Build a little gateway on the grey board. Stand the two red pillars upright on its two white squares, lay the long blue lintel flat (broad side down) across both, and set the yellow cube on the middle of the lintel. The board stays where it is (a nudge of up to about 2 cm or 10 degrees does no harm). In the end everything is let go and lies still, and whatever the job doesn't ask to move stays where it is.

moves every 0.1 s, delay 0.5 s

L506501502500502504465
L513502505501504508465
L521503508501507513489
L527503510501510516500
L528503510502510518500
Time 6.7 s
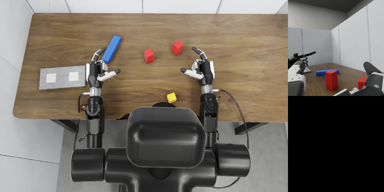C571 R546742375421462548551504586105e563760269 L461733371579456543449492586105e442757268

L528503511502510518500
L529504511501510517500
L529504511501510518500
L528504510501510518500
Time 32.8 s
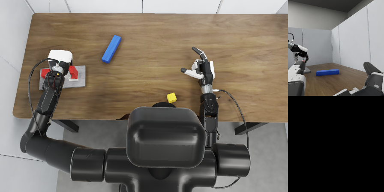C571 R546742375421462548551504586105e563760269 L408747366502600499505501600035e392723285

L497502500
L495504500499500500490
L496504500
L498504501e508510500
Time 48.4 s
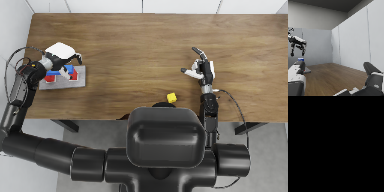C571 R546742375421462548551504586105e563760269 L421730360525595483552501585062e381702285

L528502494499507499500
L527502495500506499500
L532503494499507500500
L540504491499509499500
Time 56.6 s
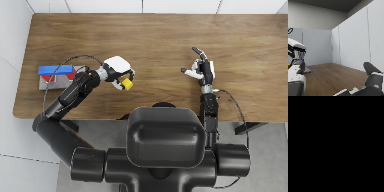C571 R546742375421462548551504586105e563760269 L468742350530591472568500573033e400723300

L473494505500493500490
L468494505499491500490
L461492508500489501490
L472494506500492501490
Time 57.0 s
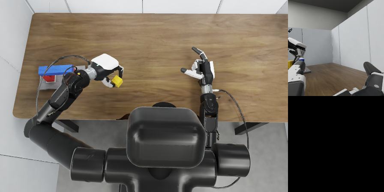C571 R546742375421462548551504586105e563760269 L458739352533591476559500580033e395720295

L473494506500492500490
L468493506500491500490
L460492508500489500490
L472494506500492500490
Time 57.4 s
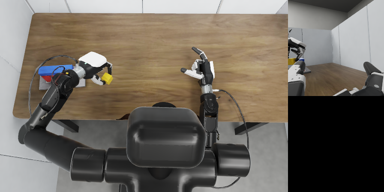C571 R546742375421462548551504586105e563760269 L447737354536591479550500586033e391718290

L473495506500492500490
L469493506500491500490
L461492508500489500490
L472494506501493500490e497498494
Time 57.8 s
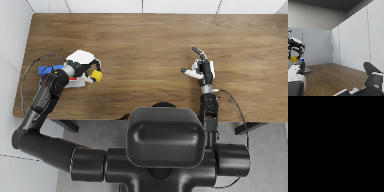C571 R546742375421462548551504586105e563760269 L436735356538591483540501592033e388715286

L473495505501493500490e498499494
L469494506500491500490
L462494507499489500490
L473495505500492501490
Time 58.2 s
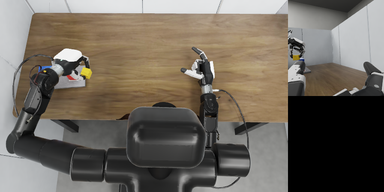C571 R546742375421462548551504586105e563760269 L425733358540591487529501596033e385713283

L473496505500493501490
L472496505500492500490
L469495506500491500490
L474495505500493500490
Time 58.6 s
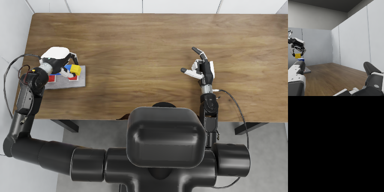C571 R546742375421462548551504586105e563760269 L415731361541591492519500598033e384711281

L482496504501495500490
L486498503501496500490e502504500
L488500502501497500490e502505501
L489501502500497500490
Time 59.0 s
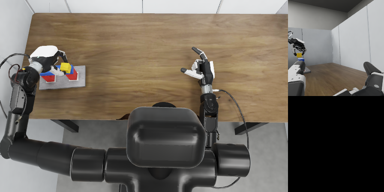C571 R546742375421462548551504586105e563760269 L405731362541591495509501600033e383709280

L491503501499497500490
L492502502
L492502502500498500490
L492502502500498500490
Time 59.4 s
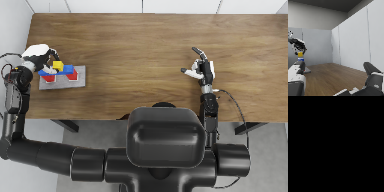C571 R546742375421462548551504586105e563760269 L399730364541591499503500600033e382708279

L493501502
L496500501
Le502505501
L500498501e502505501
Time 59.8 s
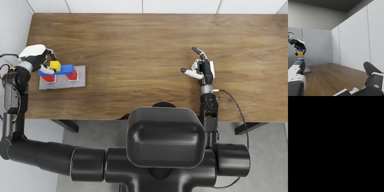C571 R546742375421462548551504586105e563760269 L396731364541591499500501600033e383709279

L501498500
hold
hold
hold
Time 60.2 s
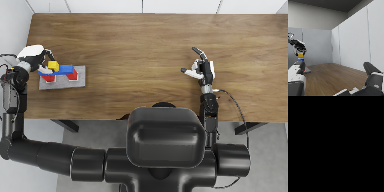C571 R546742375421462548551504586105e563760269 L394732364541591500499501600033e383709279

hold
hold
hold
L499502500500499500490
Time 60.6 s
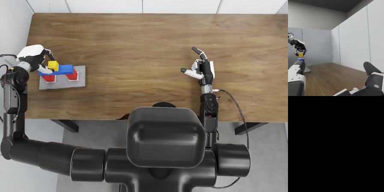C571 R546742375421462548551504586105e563760269 L394732364541591500499501600033e383710279

L498505500
L499507500
L499508500
L499505500501500500540
L500503501501500500540
L500501501501500500525
L500501501500500500510
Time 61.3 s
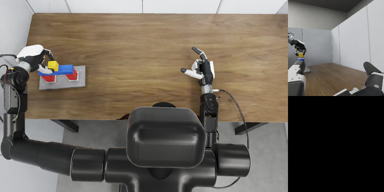C571 R546742375421462548551504586105e563760269 L394732364541591500498501600033e383711279

L499501501500499500506
hold
hold
hold
